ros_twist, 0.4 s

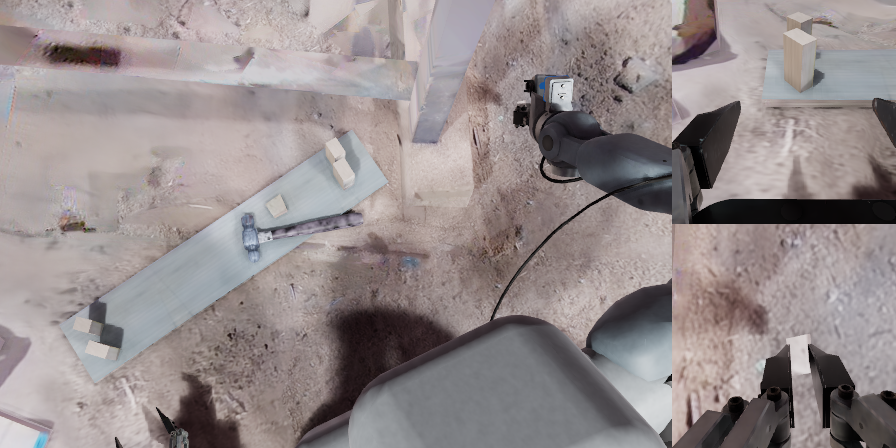R 464 -512 58, 50 -20 -84, -38 -92 0, 13. L 210 404 133, 91 18 -37, 19 -98 0, 83. Camera 113 70 1455, 20 -9 -97, -43 -91 0

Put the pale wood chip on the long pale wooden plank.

right_twist: {linear: {x: -0.055, y: 0.060, z: 0.081}, angular: {x: -0.01, y: 0.00, z: 0.02}}
right_gripper: {position: 0.000}
left_twist: {linear: {x: 0.000, y: 0.000, z: 0.000}, angular: {x: 0.00, y: 0.00, z: 0.00}}
left_gripper: {position: 0.083}
